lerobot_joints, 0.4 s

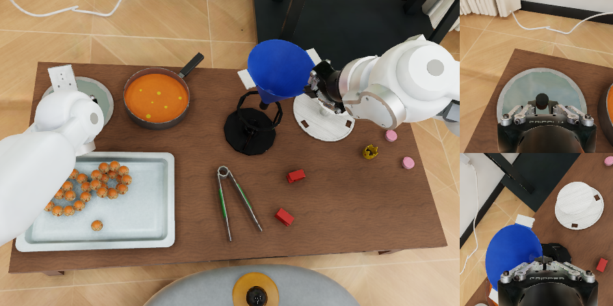R joints 16 50 -61 109 154 34 70, 546 -96 482, 51 3 -86, -67 -61 -42, 1. L joints 21 -44 37 -69 -95 21 -37, 651 370 250, 59 15 -79, 25 -97 0, 22. Camera 158 198 1068, 39 -20 -90, -10 -98 18
{"right_j1.pos": 15.7, "right_j2.pos": 50.4, "right_j3.pos": -60.7, "right_j4.pos": 108.5, "right_j5.pos": 153.8, "right_j6.pos": 34.2, "right_j7.pos": 70.3, "right_grip.pos": 1, "left_j1.pos": 21.1, "left_j2.pos": -44.4, "left_j3.pos": 37.1, "left_j4.pos": -68.8, "left_j5.pos": -94.6, "left_j6.pos": 21.0, "left_j7.pos": -36.6, "left_grip.pos": 22}

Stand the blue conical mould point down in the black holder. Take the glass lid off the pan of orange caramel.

{"right_j1.pos": 11.1, "right_j2.pos": 50.8, "right_j3.pos": -58.3, "right_j4.pos": 108.2, "right_j5.pos": 150.5, "right_j6.pos": 34.7, "right_j7.pos": 70.2, "right_grip.pos": 0, "left_j1.pos": 21.1, "left_j2.pos": -44.4, "left_j3.pos": 37.1, "left_j4.pos": -68.8, "left_j5.pos": -94.6, "left_j6.pos": 21.0, "left_j7.pos": -36.5, "left_grip.pos": 6}
